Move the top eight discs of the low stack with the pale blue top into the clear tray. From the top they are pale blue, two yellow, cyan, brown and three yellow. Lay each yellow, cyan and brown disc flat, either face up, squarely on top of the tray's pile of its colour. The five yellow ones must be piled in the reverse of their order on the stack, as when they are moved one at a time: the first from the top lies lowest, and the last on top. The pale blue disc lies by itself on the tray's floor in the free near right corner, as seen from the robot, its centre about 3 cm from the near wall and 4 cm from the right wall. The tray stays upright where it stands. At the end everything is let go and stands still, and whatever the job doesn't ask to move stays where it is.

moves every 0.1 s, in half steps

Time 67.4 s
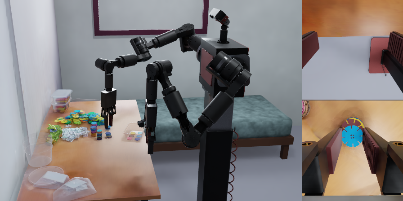C520 R436710706495600504561500579028e490614766 L497682578496600501490498600086e540656555

R500500500500500500495
R500500500500500500509
hold
hold
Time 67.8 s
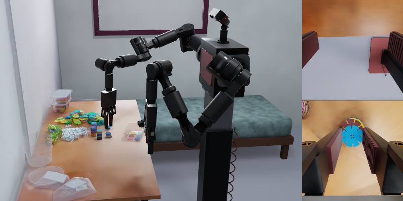C520 R436710706495600504561500579028e490614766 L497682578496600501490498600086e540656555

hold
R500492500
R500482500
R500474500
R502472498
R502472498
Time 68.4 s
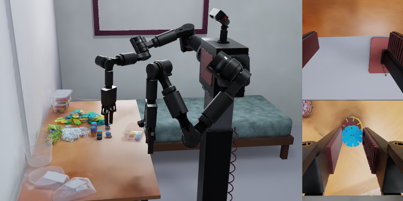C520 R437706706495600504561500579028e490613766 L497682578496600501490498600086e540656555

R504474498
R506472497
R507472495
R502484498
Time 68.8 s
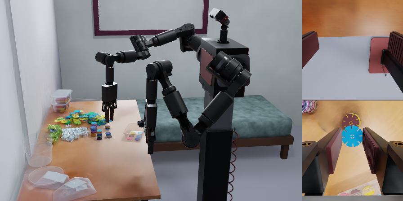C520 R438700705495600504561500580028e489611767 L497682578496600501490498600086e540656555

R500496500
hold
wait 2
R522500482500492500500e504506496
R578502442500472498500e514522485
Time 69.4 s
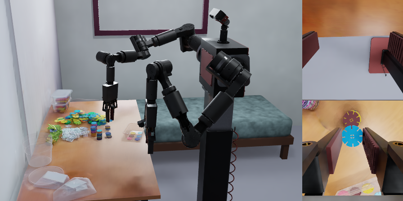C520 R442700702495600504557500582028e490612766 L497682578496600501490498600086e540656555

R646502404498450496500e525538474
R687500398498438496500e531544471
R683498418498442496500e531540473
R628498450498460496500e522528482
